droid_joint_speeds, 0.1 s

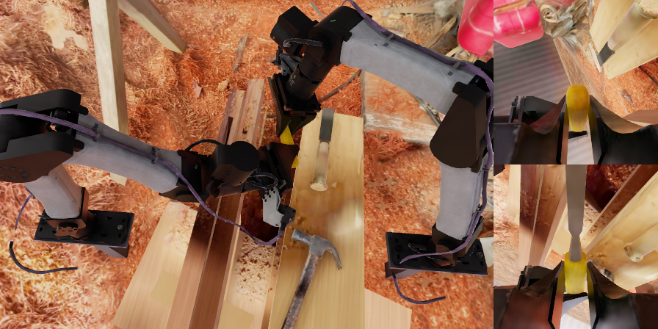R joints 50 118 110 -71 -17 36, 213 -40 150, -10 32 -94, 24 -91 -33, 24. L joints -80 100 48 31 -13 88, 155 -58 146, 38 -85 -36, -9 35 -93, 19. Camera -193 19 781, 44 2 -90, 7 -100 1

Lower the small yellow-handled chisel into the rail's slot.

[0.00, 0.00, 0.00, 0.00, 0.00, 0.00, 0.28, 0.00, 0.00, 0.00, -0.01, 0.01, 0.00, 1.00]
